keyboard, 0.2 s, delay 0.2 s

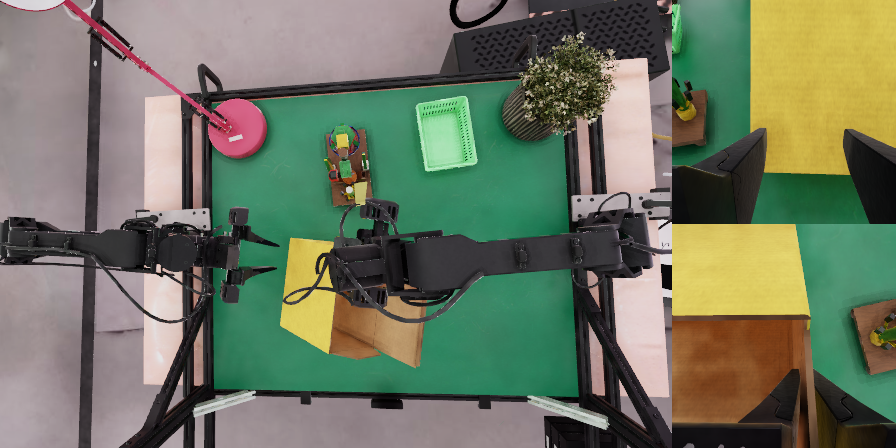R -38 657 -20, -42 91 6, 13 -1 99, 2. L -214 686 -36, 85 52 -9, -11 0 -99, 40. Camera 854, -12 99 4, 99 12 0

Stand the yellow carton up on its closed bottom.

R> r1 x2 L> d15 f24 s2 x1
